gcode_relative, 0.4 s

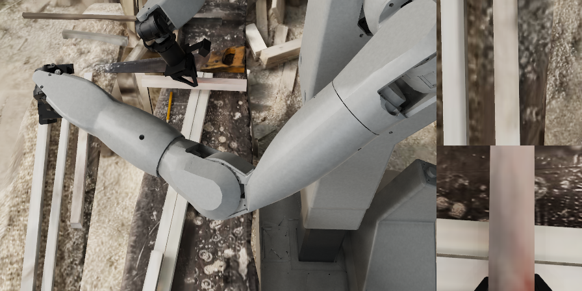R 399 -236 59, -50 1 -87, 3 100 0, 23. L 687 -35 115, 5 -42 -91, -99 -15 1, 89. Camera 291 809 1024, 2 -64 -77, -100 -4 0

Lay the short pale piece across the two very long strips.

T1 G91 G1 X-0.1 Y-0.9 Z-4.2 A0.1 B0.1 C0.0 S0.0
T2 G91 G1 X0.0 Y0.0 Z0.0 A0.0 B0.0 C0.0 S89.7
